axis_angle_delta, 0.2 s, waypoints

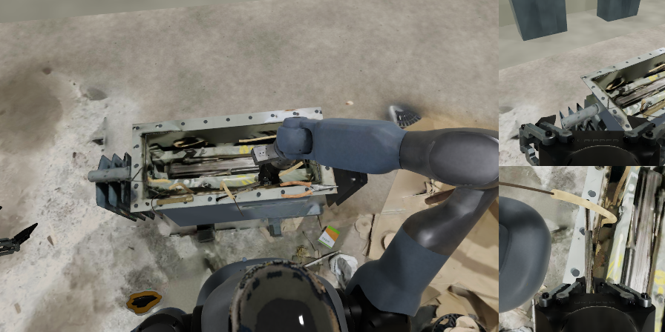R 376 -36 706, -4 26 -96, 98 18 0, 12. L 300 569 909, 70 -39 -60, -49 -87 0, 103. Camera 85 34 1658, 34 -4 -94, -12 -99 0

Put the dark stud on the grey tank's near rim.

right position: -1.1 -0.1 -0.9; rotation: -0.43 0.33 0.84 1.1; gripper: 0.0
